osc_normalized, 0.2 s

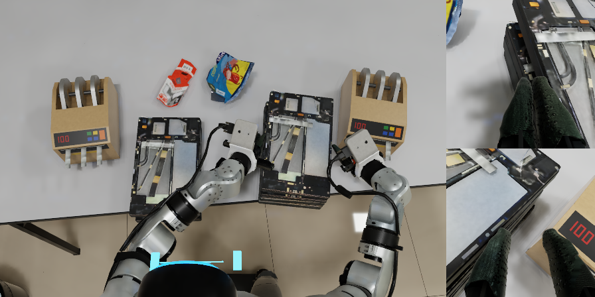R 381 -295 115, 81 31 -50, 48 -85 23, 28. L 398 -106 109, 74 -44 -51, -40 -90 19, 0. Camera 13 -7 944, 40 -2 -92, -2 -100 1

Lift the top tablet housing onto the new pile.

[-0.010, 0.038, -0.008, 0.000, 0.004, -0.010, 0.22, 0.008, 0.066, -0.015, 0.008, 0.003, 0.011, 1.00]
